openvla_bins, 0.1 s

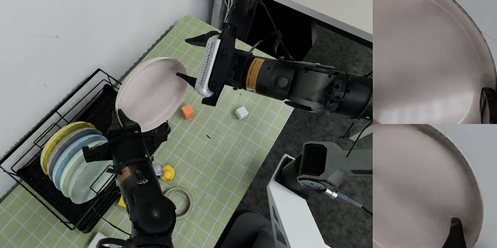R 1 -123 458, -80 -30 53, 26 -95 -15, 55. L -131 -12 462, -40 -69 61, -91 23 -33, 3. Camera 773, 2 -41 -91

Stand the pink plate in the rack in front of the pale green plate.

134 126 135 124 135 128 246 127 129 129 125 122 129 0
